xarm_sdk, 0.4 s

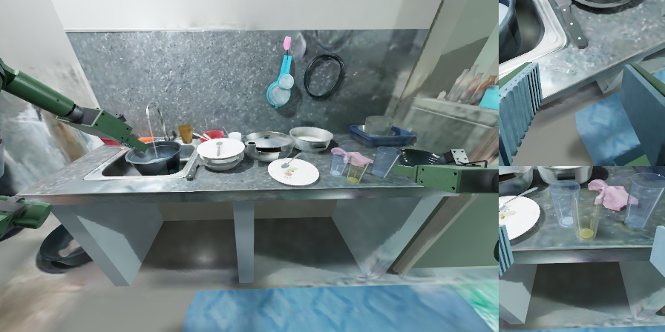R 508 -431 203, 91 0 -42, 0 -100 0, 86. L 601 347 236, 58 -27 -77, -42 -91 0, 49. Base. Head 0 31. Camera 134 1 445, 86 1 -52, 1 -100 -1
right.set_servo_cartesian([508.4, -431.4, 203.1, -179.8, -64.9, -0.2])
right.set_gripper_position(850)
left.set_servo_cartesian([601.2, 346.5, 236.3, 179.9, -39.9, -24.5])
left.set_gripper_position(481)
base.move(0.0, 0.0, 0.0)
head.move(0.0, 31.4)

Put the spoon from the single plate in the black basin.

right.set_servo_cartesian([508.4, -431.4, 203.3, -179.8, -65.0, -0.2])
left.set_servo_cartesian([601.2, 346.5, 236.4, 179.9, -39.9, -24.5])
left.set_gripper_position(476)
base.move(20.1, 4.1, -0.3)
head.move(0.0, 31.3)
